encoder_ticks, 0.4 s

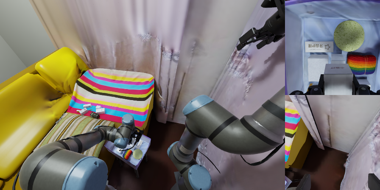R joints 24 -87 25 -39 -65 -63, 365 -525 729, 48 -1 -87, -2 -100 0, 88. L joints -110 -93 -135 -41 91 104, 322 51 38, -1 0 -100, -83 55 0, 40. Camera -111 -17 977, 70 -5 -71, -10 -99 -3
2317,1056,2327,1608,1311,1328,88,797,986,514,1584,3083,3228,40

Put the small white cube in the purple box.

2317,1056,2327,1608,1311,1328,88,696,906,435,1743,3086,3139,40
